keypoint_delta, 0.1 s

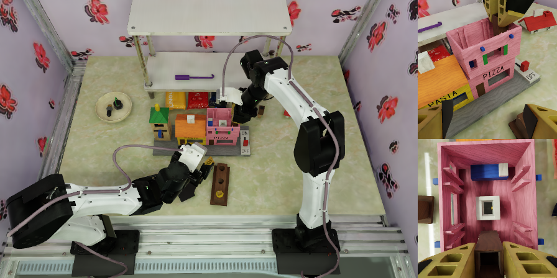R 88 801 538, -41 91 -1, 2 2 100, 20. L -25 804 399, 48 34 81, 84 10 -53, 60. Camera 952, 0 87 49, 100 0 0

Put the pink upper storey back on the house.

R498494503499500525498498485 L500500500503500498496500503
